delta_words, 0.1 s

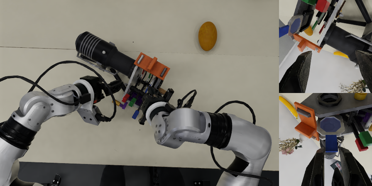R 23 621 162, -21 70 68, -43 56 -71, 16. L -77 629 191, 52 71 46, -85 45 27, 59. Camera 840, 0 97 25, 100 0 0

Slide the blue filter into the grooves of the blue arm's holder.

R right 1 down 5 away 3 tipaway 0 close 16 L right 0 open 1
